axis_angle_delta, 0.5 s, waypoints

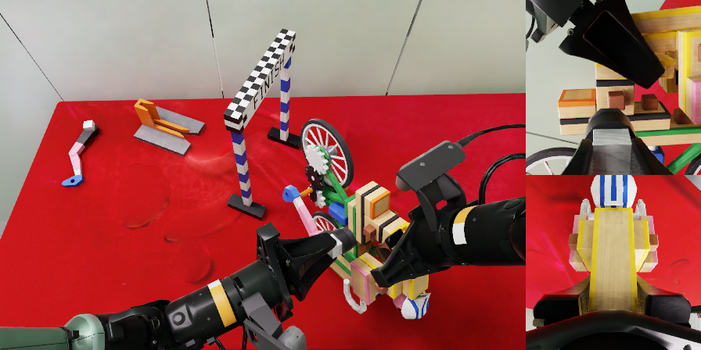R 187 -162 223, 27 28 -92, -54 84 9, 31. L 173 -66 247, 50 -86 -8, -33 -10 -94, 19. Camera 13 -3 693, 52 3 -85, -1 -100 -4

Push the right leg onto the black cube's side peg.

right position: 0.8 0.5 0.7; rotation: 0.65 -0.71 -0.27 3.0; gripper: 0.0
left position: -0.4 0.0 -0.7; rotation: -0.26 0.81 0.53 1.4; gripper: 0.0
